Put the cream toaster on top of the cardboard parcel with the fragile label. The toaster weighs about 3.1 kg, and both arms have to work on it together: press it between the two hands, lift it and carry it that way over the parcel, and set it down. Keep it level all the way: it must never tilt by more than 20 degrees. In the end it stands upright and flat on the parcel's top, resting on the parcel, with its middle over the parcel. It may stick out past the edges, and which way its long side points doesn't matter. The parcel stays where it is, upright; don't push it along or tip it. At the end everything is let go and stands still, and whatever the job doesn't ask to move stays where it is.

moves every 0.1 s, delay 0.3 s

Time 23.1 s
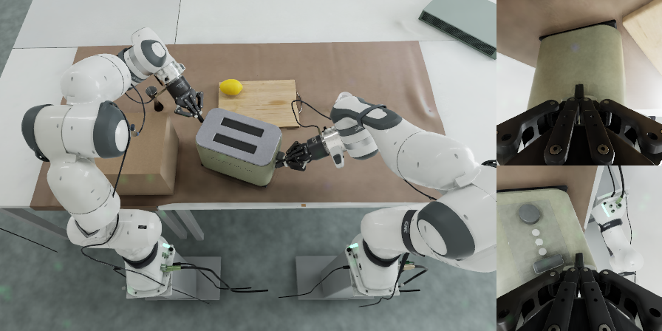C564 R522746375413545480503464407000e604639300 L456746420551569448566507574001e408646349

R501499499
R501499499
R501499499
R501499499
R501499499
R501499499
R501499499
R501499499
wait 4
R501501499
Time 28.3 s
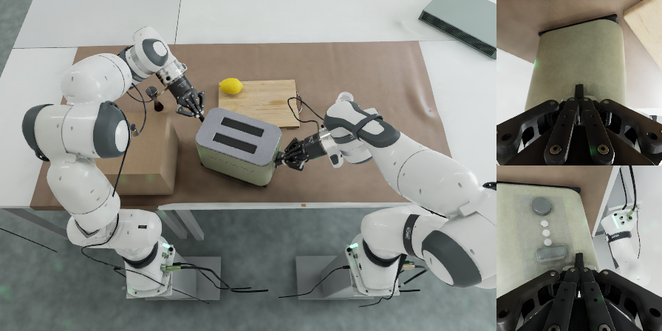C564 R521745377418556488499477403000e605642289 L458745419550568447567509574000e408646349

R460416533503503514500 L550445456491504491500
R460414533503503515500 L549444455491504491500
R461414531503503515500 L548442456491504491500
R462413530503502515500 L546442456492504491500
R463414530503502515500 L545442456492503491500
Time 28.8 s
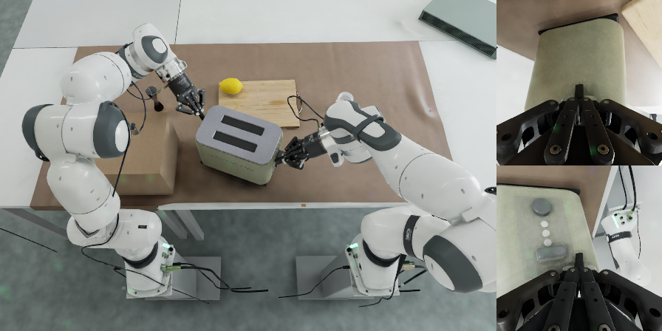C564 R521742377419558488498478403000e605643287 L458742420551568446567509574000e408646348

R464414530503502515500 L544444457492503492500
R464418530503503515500 L544448457492503492500
R464421530503503515500 L544451457492503491500
R464424530503502515500 L544454457492504491500
R465426530502502515500 L544456457492504491500
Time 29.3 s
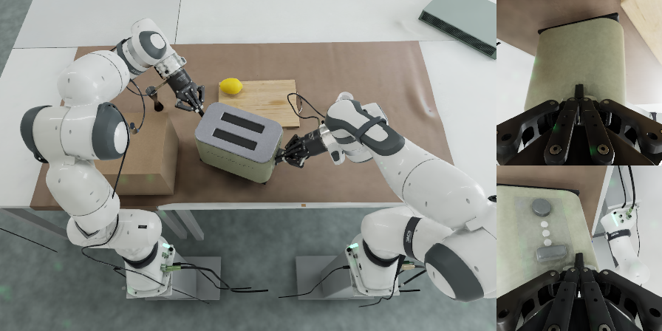C564 R521739376420558488498478402000e606644284 L459738420550568446567509574000e408646347

R465427530502502515500 L545456457492504491500
R465427530502502515500 L545456458492504491500
R465427531502503514500 L545456458492504491500
R465427531502503514500 L545456458492503491500
R464423531502503515500 L546453457492504491500
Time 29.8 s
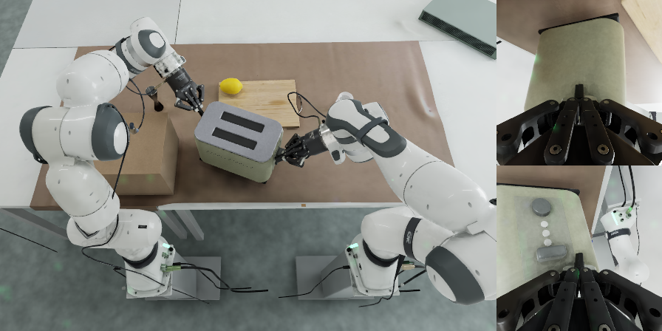C564 R521738376419558489498478402000e606645283 L458737419550568446567509574000e408645347

R464418532503502515500 L548449455492504491500
R464410533503503516500 L549442454492504491500
R464402533503503516500 L551435452491504491500
R465393532503503516500 L551426452492504491500
R466387531503503516500 L550419452492504490500
R466380530503503516500 L550412452492504490500
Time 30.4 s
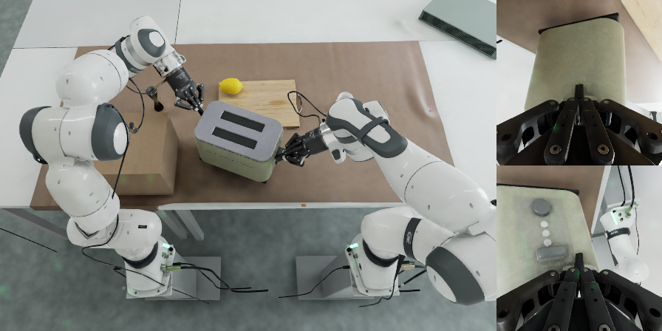C564 R521736377420558488498478403000e607645282 L459735420550568446567509574000e408645346

R467377530503503516500 L549407451492504490500
R467375530503503516500 L548405451492504490500
R468376530503504515500 L548404450492505490500
R467378530503504515500 L546405450492505490500
R466380531503504514500 L544406450492506490500
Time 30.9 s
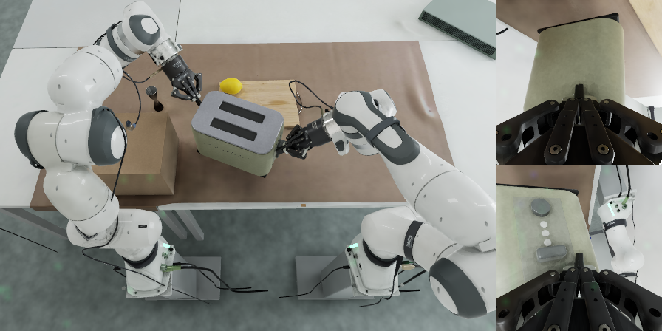C564 R521723377419557488499477403000e609648276 L459721420551568447566508575000e408644343

R462382531503504514500 L539408449492506490500
R459385532502504513500 L535410448492506490500
R450390534502504514500 L527414447492507491500
R442395536501505514500 L520418447493507491500
R431403537500505515500 L511426447494508492500
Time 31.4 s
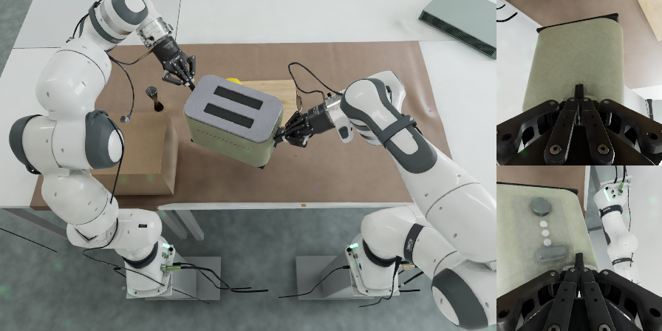C564 R518703376418556487500478403000e610651272 L456702420551568448566508575000e407643340

R422410538499505516500 L503434447495509493500
R416419538499505516500 L496443448495509493500
R412424539499505517500 L491450449496510494500
R411429539499505517500 L490455449495510494500
R412431539498505518500 L490457450495510494500
